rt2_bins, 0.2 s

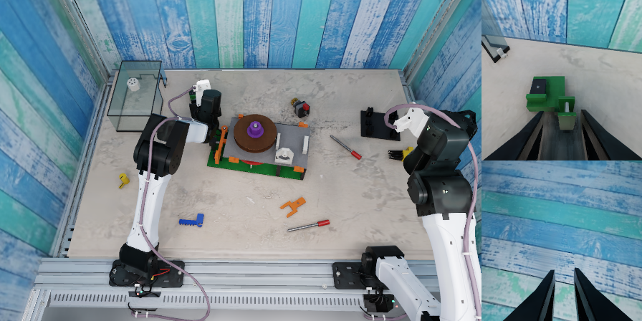R 242 -421 390, 67 -73 -13, 20 1 98, 18. L 596 196 29, 88 25 -41, 27 -96 -1, 35. Camera -177 29 949, 49 2 -87, 2 -100 -2

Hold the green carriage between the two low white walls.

0 128 128 128 128 128 128 203 127 128 128 129 129 129 158
